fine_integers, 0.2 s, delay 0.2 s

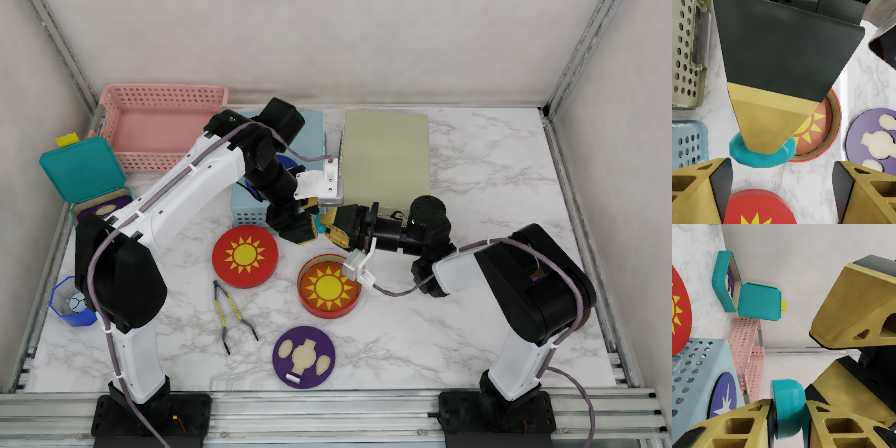R 295 0 185, 21 98 -2, 1 1 100, 16. L 288 22 202, -12 -50 -86, -99 4 11, 52. Camera -170 -2 969, 51 -2 -86, -1 -100 1
29535,-8,18545,2271,21311,21000,1566,28788,2152,20165,18656,-18889,3914,5236

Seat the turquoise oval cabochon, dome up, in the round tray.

29514,-19,18466,2311,21346,20996,0,29689,1464,19118,18715,-18750,3965,5182
